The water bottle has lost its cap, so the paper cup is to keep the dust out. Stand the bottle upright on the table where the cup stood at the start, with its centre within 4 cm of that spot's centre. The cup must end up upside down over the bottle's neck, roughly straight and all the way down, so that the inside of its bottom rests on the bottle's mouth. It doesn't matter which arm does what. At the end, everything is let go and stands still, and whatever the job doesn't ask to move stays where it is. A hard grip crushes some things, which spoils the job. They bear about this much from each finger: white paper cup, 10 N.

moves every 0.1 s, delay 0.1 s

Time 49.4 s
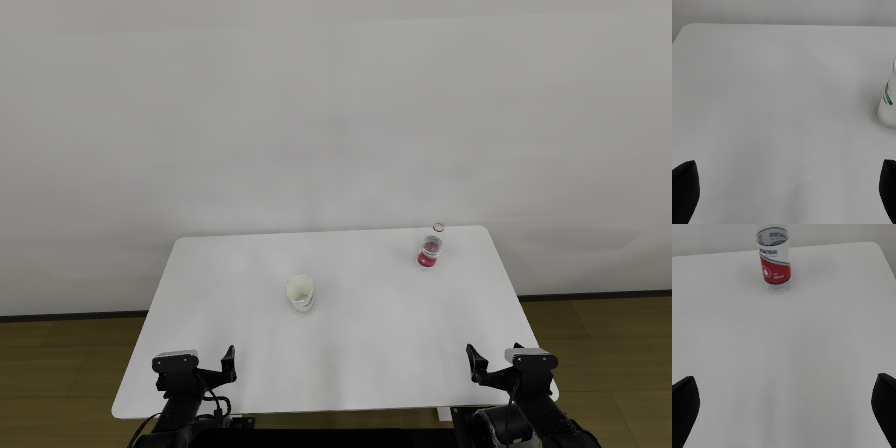C551 R580674303493553585600508503100 L422675304490556583599500512100

R501505528502502498500 L481514538502490500500
R502505529502502498500 L485516539502493500500
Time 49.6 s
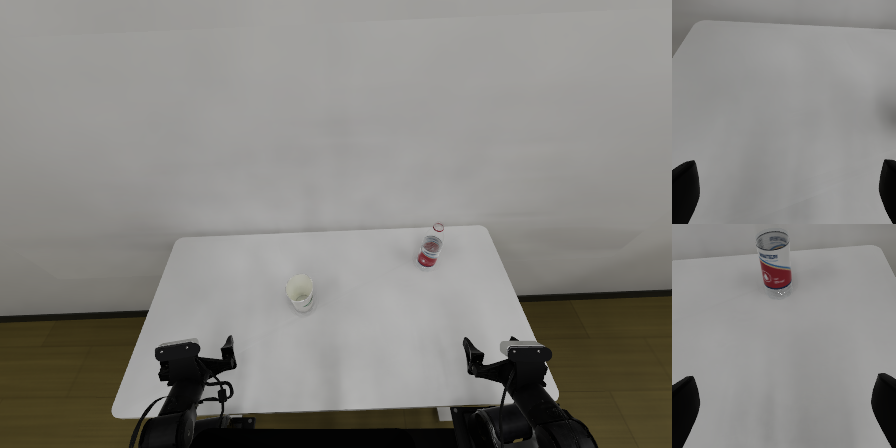C551 R579675307494552585600508502100 L419678310486556582598500517100

R502505529502502497500 L489518539502495500500
R502506529502502498500 L492519539502497500500
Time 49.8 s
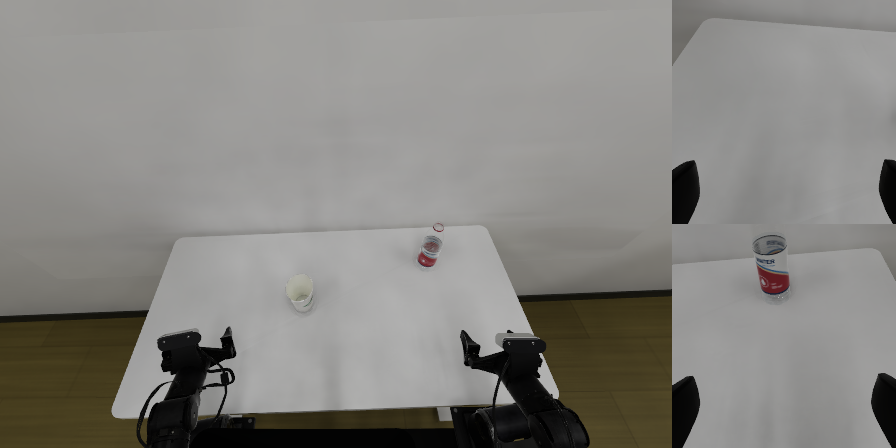C551 R579676311495552585600507501100 L416681316482556581598500522100

R502507529502502498500 L502520538502503500500
R502507530502502498500 L511520538502509500500
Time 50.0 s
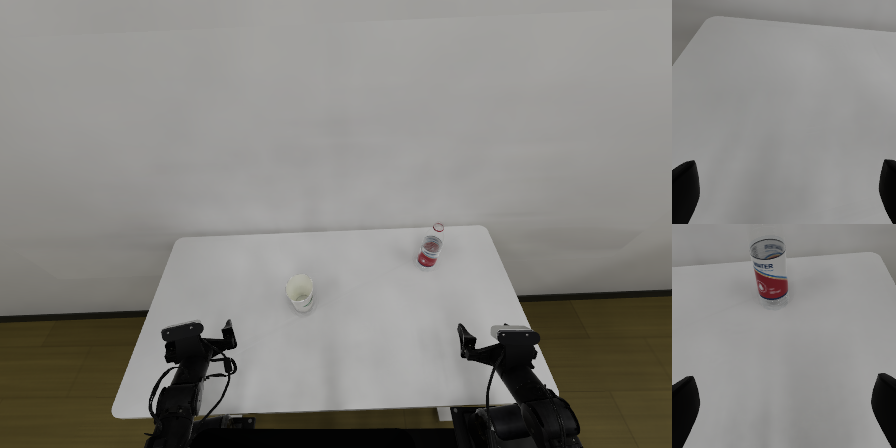C551 R579677315496551586600507501100 L414685322481556580597500523100

R502507528502502498500 L516519535502512499500
R501509531503501498500 L522517532502516499500
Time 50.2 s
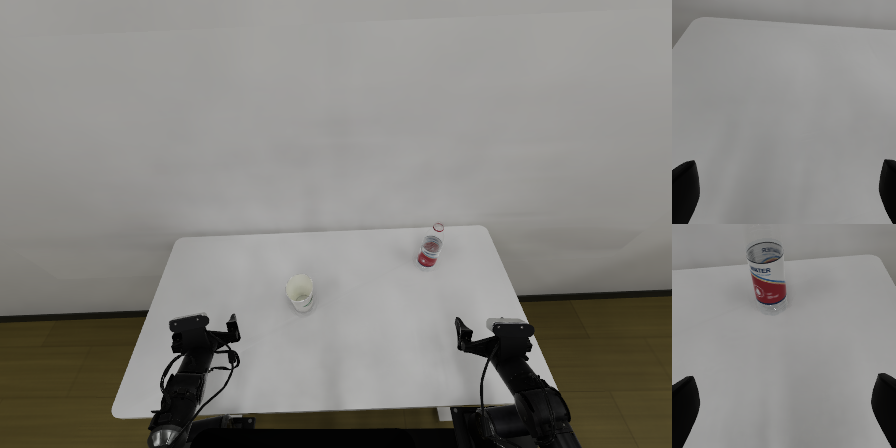C551 R579678319497551586600507500100 L416689327485556581598500518100

R500512535503499498500 L526516530502520499500
R497514538503497498500 L530515526503523499500
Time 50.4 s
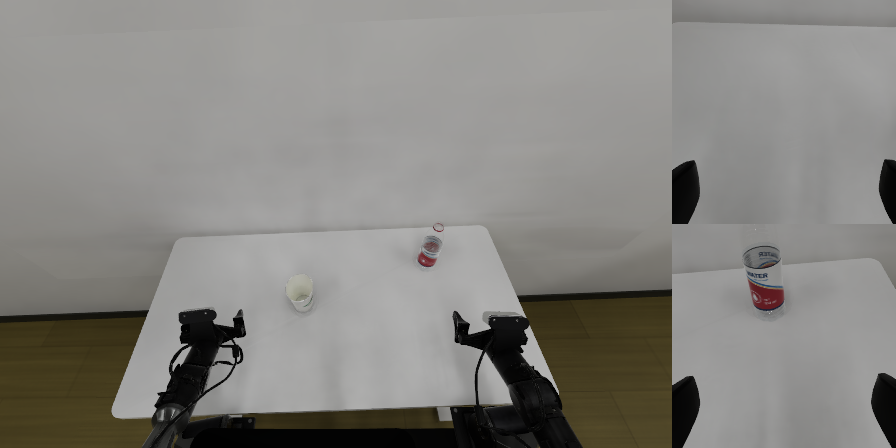C551 R580680324498550587600506499100 L419692332492556582600500510100

R496514539503496498500 L534513522503525499500
R494514539504494498500 L534509519504524498500
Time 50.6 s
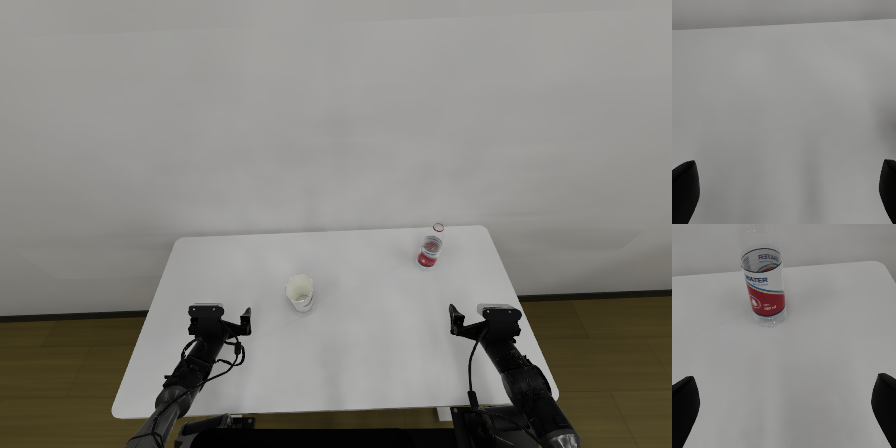C551 R579683330497549587600506500100 L424695336503556583600501496100

R493515538504492497500 L533507516505523498500
R492516537505490497500 L531505514506524498500
